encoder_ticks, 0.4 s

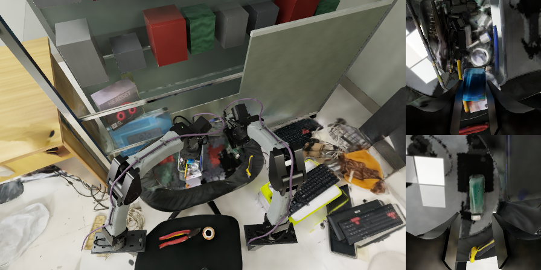R joints 14 108 84 -45 -4 -9, 390 -205 476, 33 15 -93, 41 -91 0, 43. L joints -46 118 107 -63 -10 -31, 308 5 519, 32 -8 -94, -24 -97 0, 30. Camera -150 -11 1383, 56 -4 -83, -5 -100 1
2210,3281,2999,1541,2007,1944,43,1522,3388,3267,1329,1933,1693,30

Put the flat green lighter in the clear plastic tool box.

2210,3281,2999,1541,2007,1944,43,1507,3420,3357,1261,1874,1558,0
